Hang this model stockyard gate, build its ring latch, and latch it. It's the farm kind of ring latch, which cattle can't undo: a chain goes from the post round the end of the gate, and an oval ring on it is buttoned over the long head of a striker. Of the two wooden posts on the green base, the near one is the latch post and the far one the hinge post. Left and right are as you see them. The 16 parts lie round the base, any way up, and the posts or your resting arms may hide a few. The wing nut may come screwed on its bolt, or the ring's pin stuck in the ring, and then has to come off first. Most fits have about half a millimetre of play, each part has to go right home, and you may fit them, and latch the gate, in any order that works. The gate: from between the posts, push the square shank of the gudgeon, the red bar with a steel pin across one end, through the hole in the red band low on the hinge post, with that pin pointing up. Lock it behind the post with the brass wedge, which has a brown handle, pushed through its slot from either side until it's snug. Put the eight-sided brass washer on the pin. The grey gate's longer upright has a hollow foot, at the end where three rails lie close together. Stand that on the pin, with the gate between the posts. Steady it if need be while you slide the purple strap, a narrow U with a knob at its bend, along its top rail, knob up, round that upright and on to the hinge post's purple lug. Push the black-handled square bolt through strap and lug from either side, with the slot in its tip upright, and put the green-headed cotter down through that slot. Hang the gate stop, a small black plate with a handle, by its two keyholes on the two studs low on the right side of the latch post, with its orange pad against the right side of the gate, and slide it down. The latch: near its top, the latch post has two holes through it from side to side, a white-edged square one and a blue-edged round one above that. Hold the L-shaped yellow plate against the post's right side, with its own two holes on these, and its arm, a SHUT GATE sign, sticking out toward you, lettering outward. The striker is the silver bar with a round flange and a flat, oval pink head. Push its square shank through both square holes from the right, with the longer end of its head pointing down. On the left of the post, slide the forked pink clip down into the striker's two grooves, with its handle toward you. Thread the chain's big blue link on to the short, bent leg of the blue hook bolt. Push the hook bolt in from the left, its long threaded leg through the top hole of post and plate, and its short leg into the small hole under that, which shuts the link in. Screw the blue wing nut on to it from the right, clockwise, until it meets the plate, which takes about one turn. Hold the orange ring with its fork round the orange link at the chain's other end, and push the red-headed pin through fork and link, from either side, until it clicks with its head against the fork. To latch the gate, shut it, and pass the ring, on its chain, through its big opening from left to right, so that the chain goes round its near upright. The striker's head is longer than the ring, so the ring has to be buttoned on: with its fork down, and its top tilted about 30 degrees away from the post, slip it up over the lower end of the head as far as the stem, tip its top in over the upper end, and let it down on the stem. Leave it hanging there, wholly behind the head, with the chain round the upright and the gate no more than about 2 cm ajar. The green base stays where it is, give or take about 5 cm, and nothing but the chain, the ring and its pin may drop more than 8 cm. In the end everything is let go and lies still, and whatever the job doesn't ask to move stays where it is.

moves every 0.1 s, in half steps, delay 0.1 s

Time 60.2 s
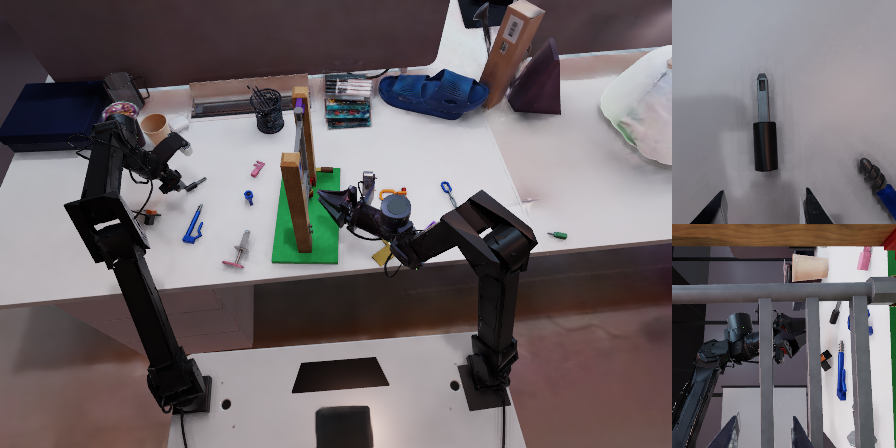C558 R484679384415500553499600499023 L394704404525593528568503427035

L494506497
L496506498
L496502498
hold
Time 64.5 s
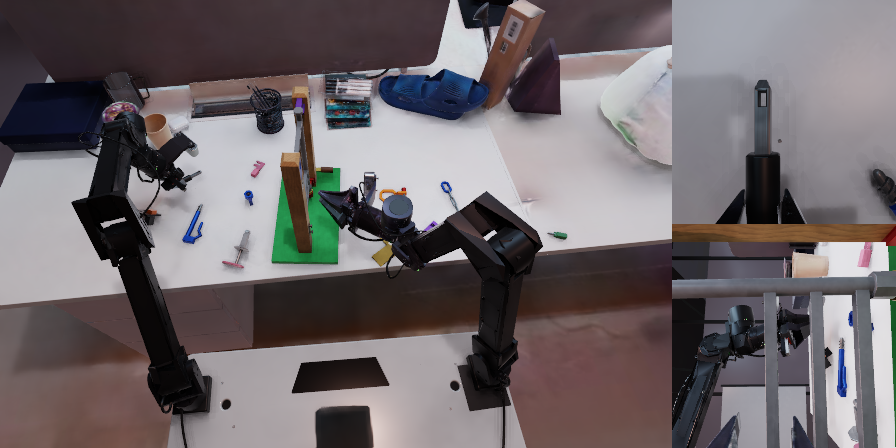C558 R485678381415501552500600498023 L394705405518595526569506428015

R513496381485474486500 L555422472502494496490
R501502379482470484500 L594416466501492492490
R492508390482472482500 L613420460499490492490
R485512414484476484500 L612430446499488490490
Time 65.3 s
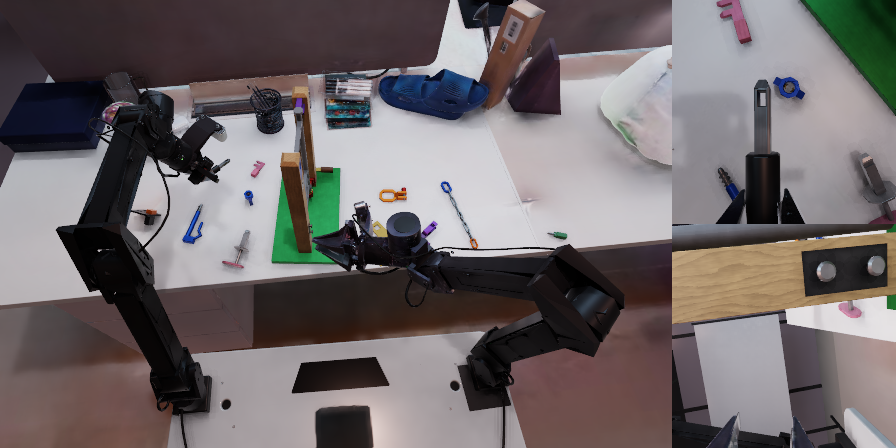C558 R483675348405518525515598486023 L428675386523593530575502434015

R497504494 L590462409499484490490
R500504498 L585472400499484488490
R500504500 L580480396500484486490
R500504500 L570494391498482484490
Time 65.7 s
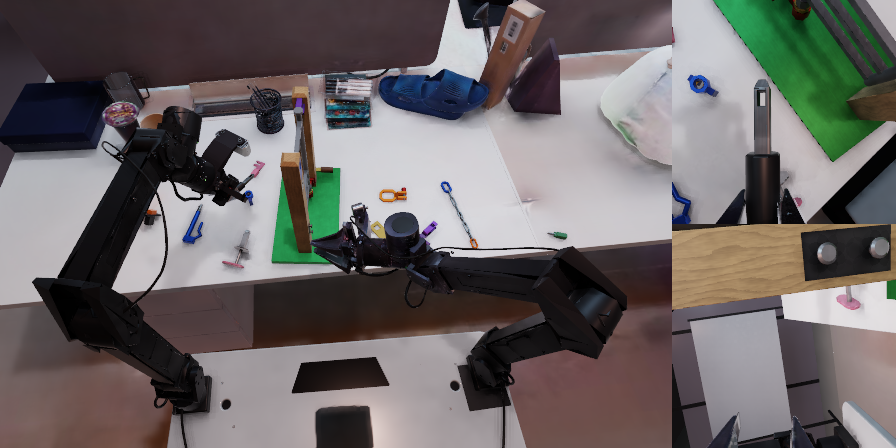C558 R482675346405519523516598486023 L446667366528591531579496439015

R500504500 L566504386498482484490
R500504500 L560520392496482483490
R502504500 L555532399496482481490
R502504500 L551546433496484483490
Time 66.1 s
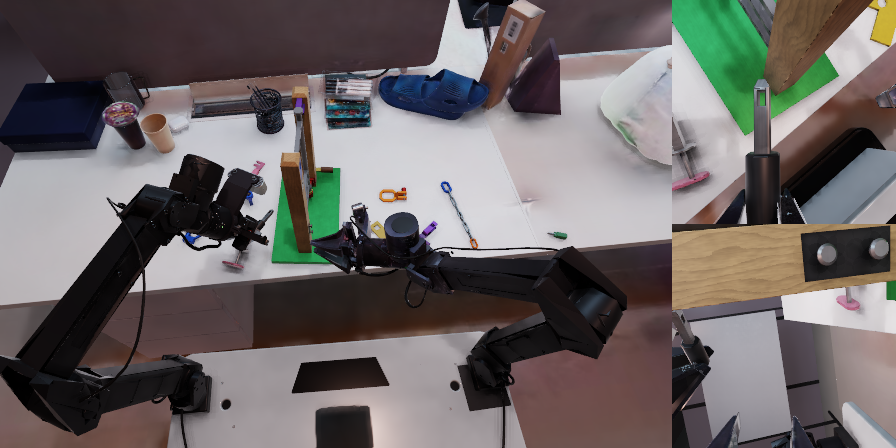C558 R482675347405519524516598486023 L460667341536588532582487445015

L550552465497486488490
L550554501501488492490
L550550519502492496490
L541536527502494498490
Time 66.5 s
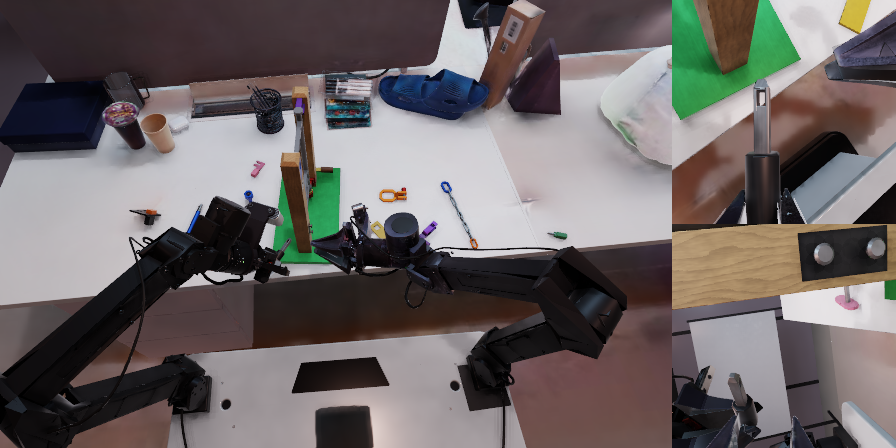C558 R482675346405520524517598486023 L470677333540586531584479449015

L530526523
L514514518
L505510511
L501506508
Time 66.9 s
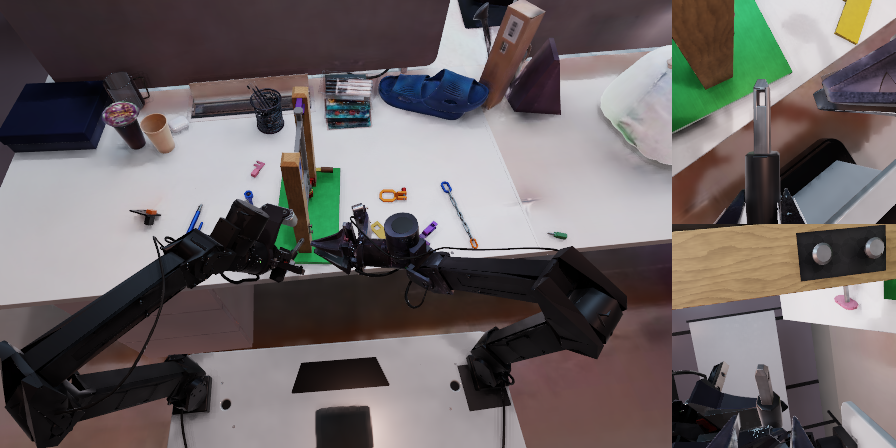C558 R482675346405520524517598486023 L474681335541585532584478450015

L499506508
L499506508
L499506508
L499506506
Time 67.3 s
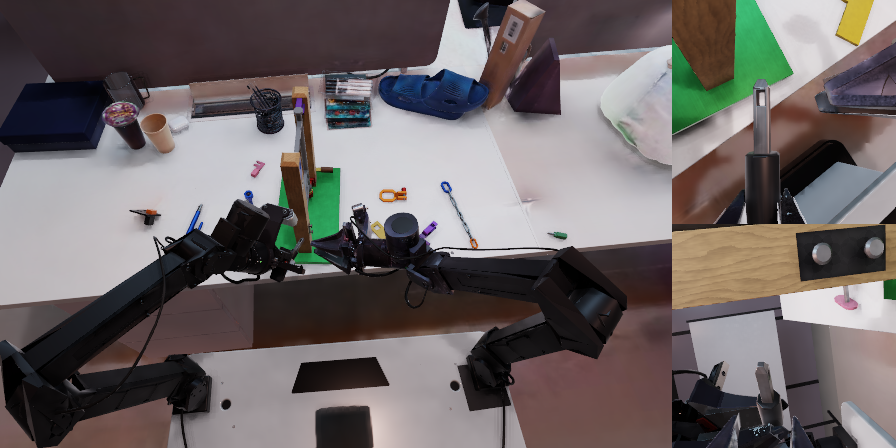C558 R482675346405520524517598486023 L474681335541585532584479450015

L500504504
hold
hold
hold
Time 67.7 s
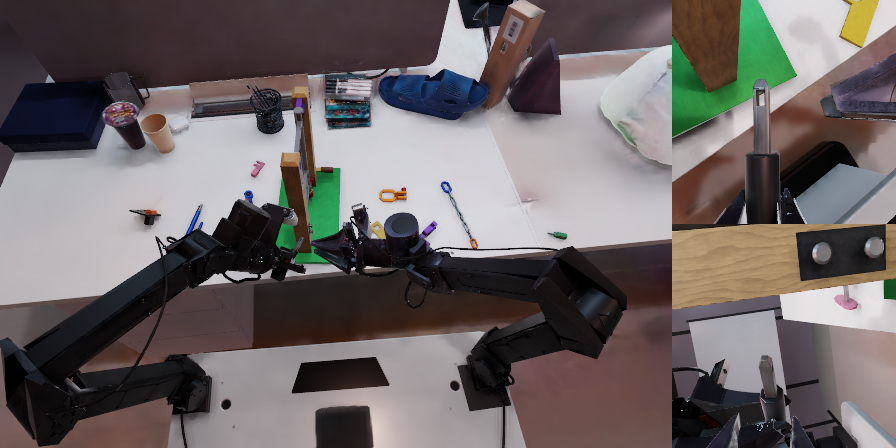C558 R482675346405520524517598486023 L474682336540585533585479451015

hold
R486502502503498492500
R473502507506496485500
R471502509506498485500
R475506509505500488500
R479510508503500492500
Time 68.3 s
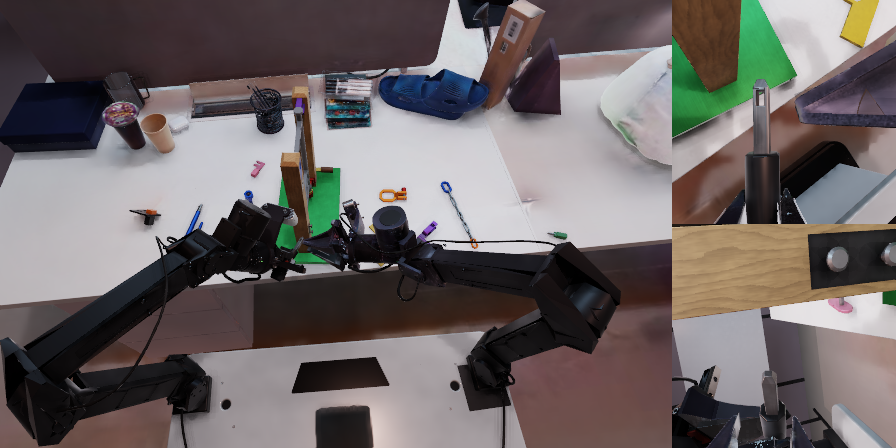C558 R478676347406526522524596488023 L474682336540586533585479451015

R479506508
R479502508
R479500506
R485494506
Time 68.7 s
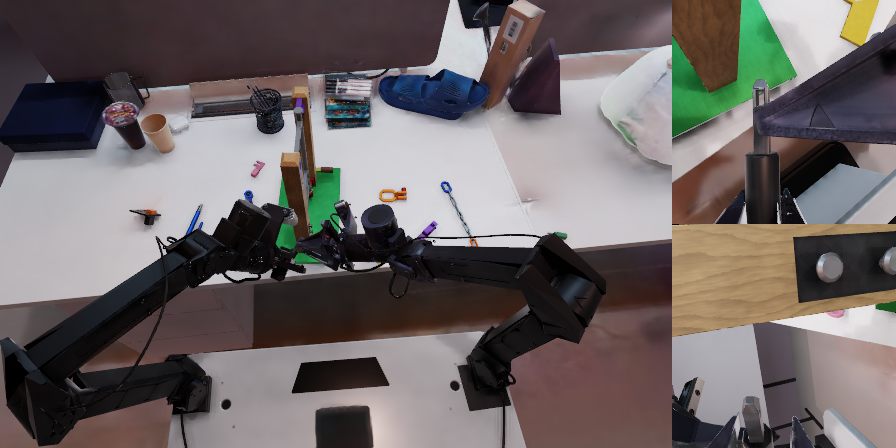C558 R474679348407530521528595488023 L474682336540586533585479451015

R489490505
R493490505504502504477
R496492504504502504477
R498494504502502502489
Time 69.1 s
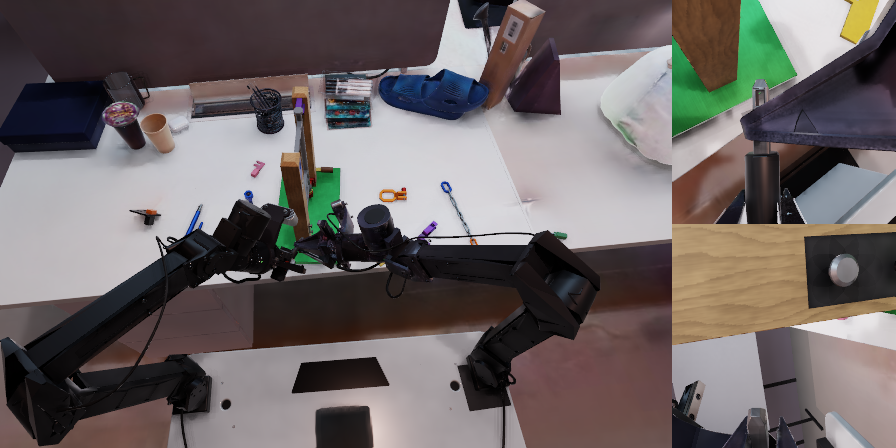C558 R473678348407529522527596489009 L474682336540586533585479451015

R500496504500502500494
R500498504500502500494
R500498502500502500494
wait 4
L500498500502500500514
L500498498500500500512
L500498498500500498509
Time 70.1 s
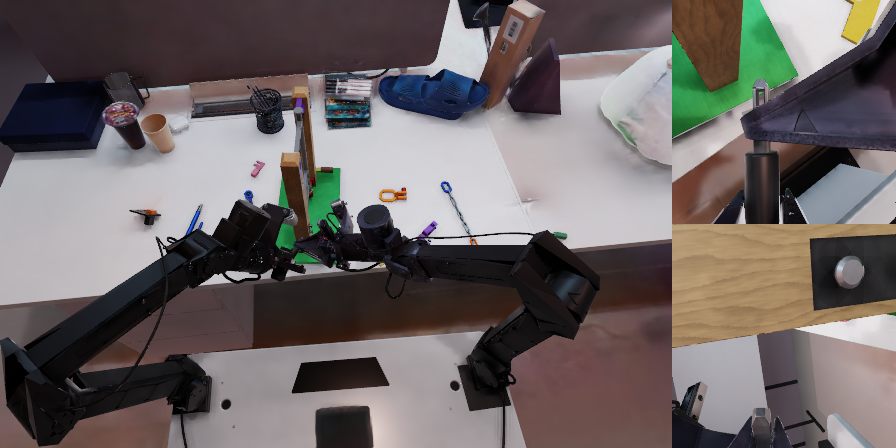C558 R473678349407529523527596488007 L474682336540586533585479451021

R498496496
R498496496 L495490493
R498498496 L489482489
L486472484
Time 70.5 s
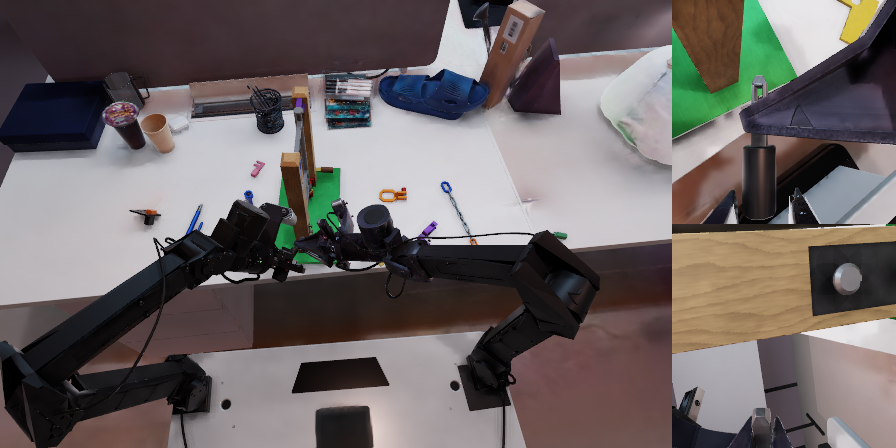C558 R473678349407529523527596488007 L474680336540585534585479451025

L484470482
L486476484
L487482487
L493492491
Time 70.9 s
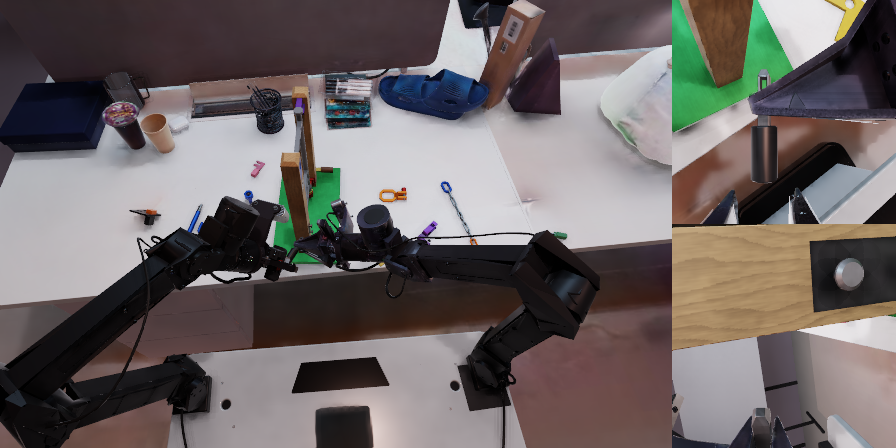C558 R473678349407529523526596488007 L472675334541585534585479451025

L497498494
L498500496
L498500496
L498500496
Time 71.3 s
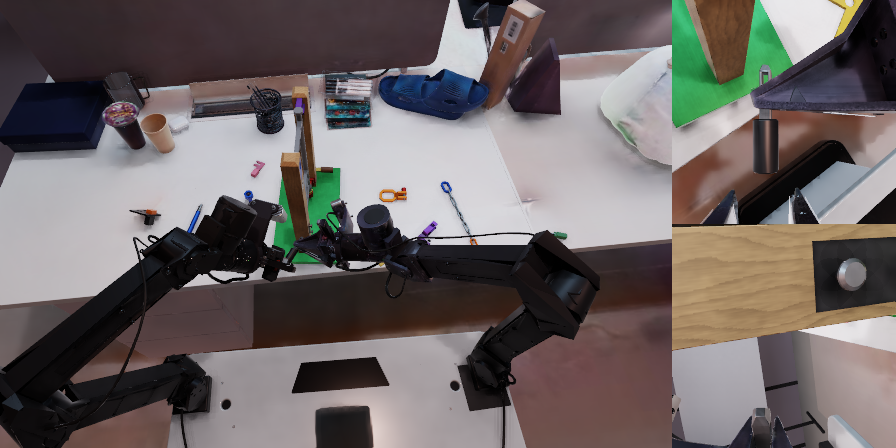C558 R473678349407528523526596488007 L471674333540585534585479451025

hold
hold
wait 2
R498504496479496492494 L502500496519504514500
R497508492458494483494 L505498494537506528500
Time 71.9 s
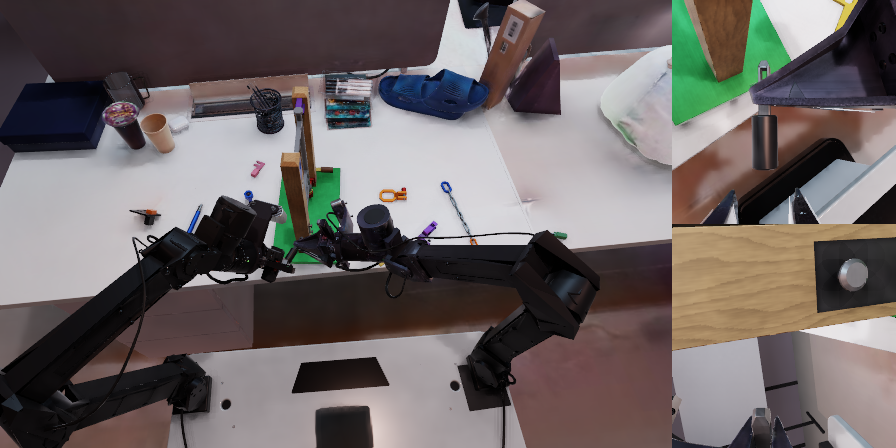C558 R472678349407529522527596487007 L471674332540585534584481450025

R499514488444494478494 L502500498549504531508
R504520482440496476494 L500500504551502530508
R504524484450498481494 L497498506542498521507
R503520488461498486494 L497494508533498512500
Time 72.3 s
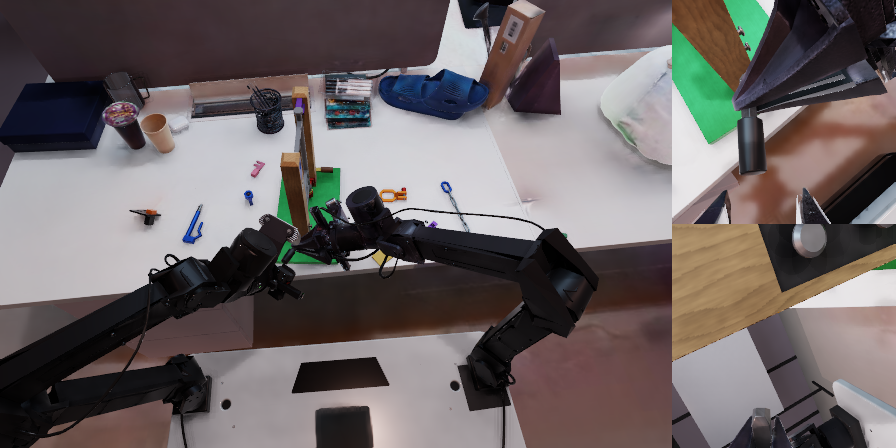C558 R472679347410543508537585462007 L472675331528579555582510443033

R503512492477500491494 L497496508519496506500
R502506496488500495494 L499496508510496503500
R502504498494500497494 L499500508506496501500
L497500506
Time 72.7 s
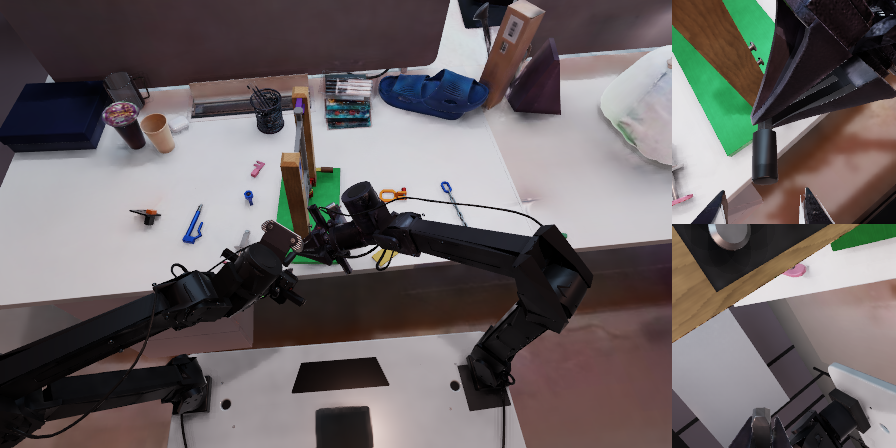C558 R472681346412548502541578452007 L471675331525574563581520445035

R500504498 L498500504
R500504498 L498500504
hold
hold
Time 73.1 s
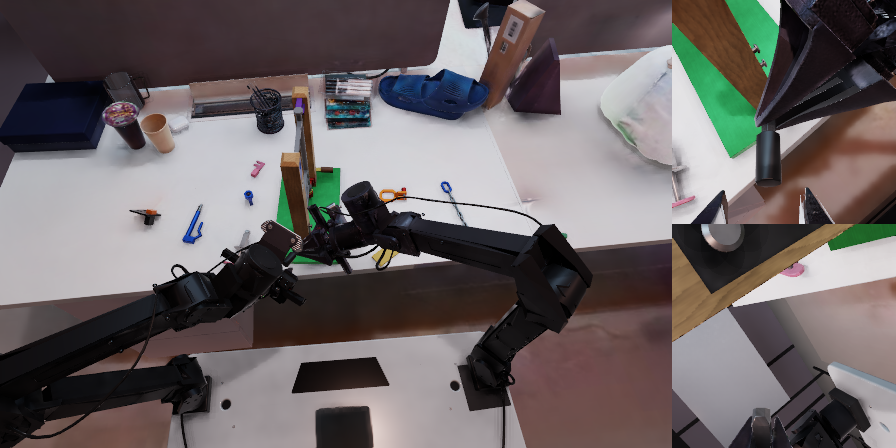C558 R472681346412548502541577452007 L471675332524573564581520446035

hold
hold
hold
L505510511498496502500
L510520519498494504500
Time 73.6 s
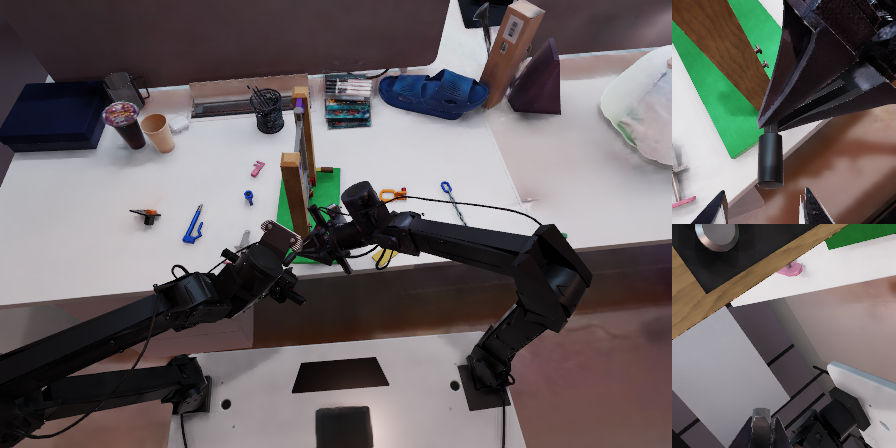C558 R472681346412548501541577451007 L471675332524573564582521446035

L510522521498494504500
L506516519
L504514517
L506514515
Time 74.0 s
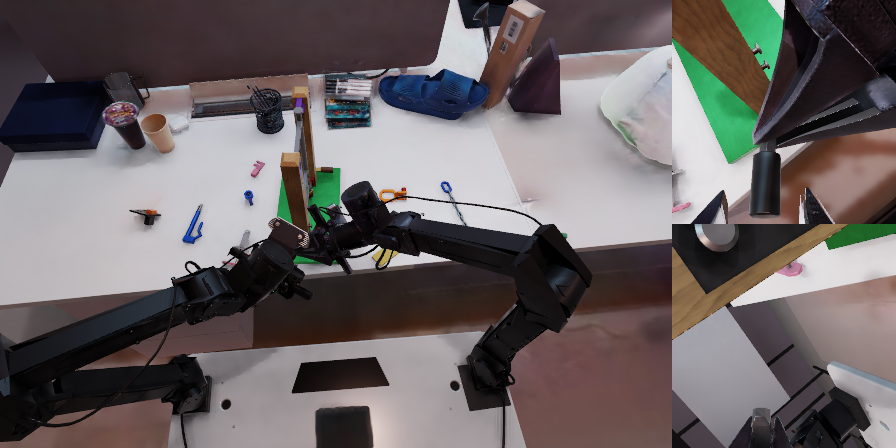C558 R472681346412548501541577451007 L473679336520574564583522449035

L507514513
L507514511
L507510507500502500494
L506506503500502500494
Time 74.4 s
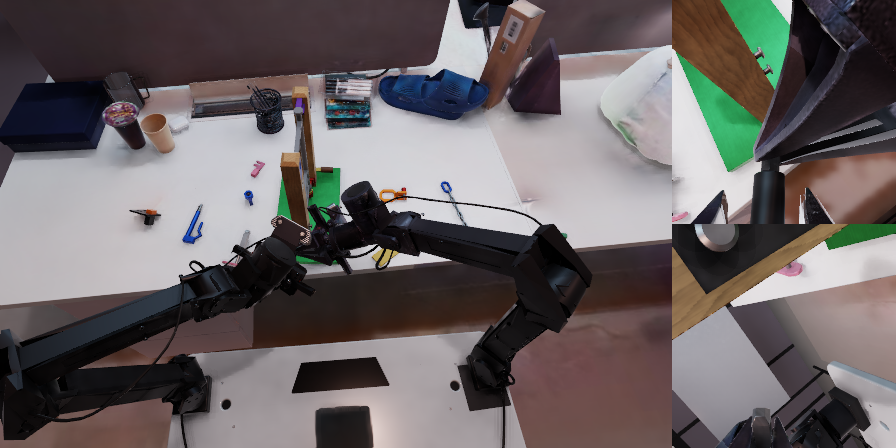C558 R472681346412548501541577451007 L473681338520574565584522450034

L502502502498502500468
L502502500498502500470
L502502500498502500485
L500500500500500500487
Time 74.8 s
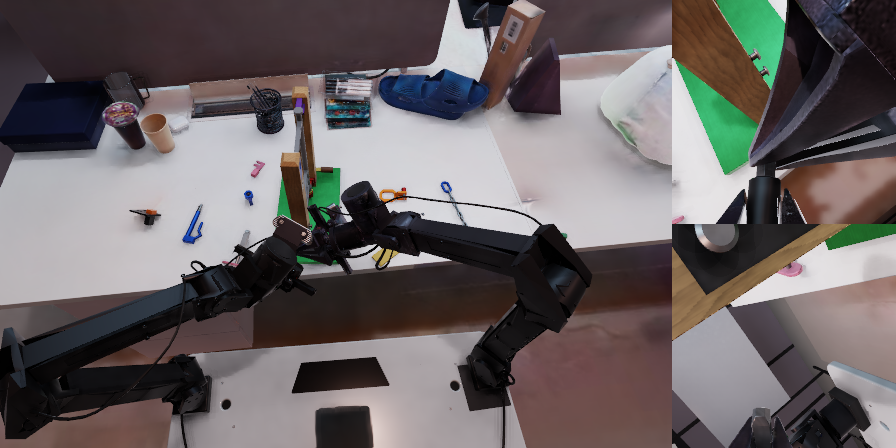C558 R472681346412548501542577451007 L474682338520574564583521449015

L500500500500500500487
L500500500500500500487
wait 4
R500500500500500500514
R502498500500500500511
R502498500500500500507
hold
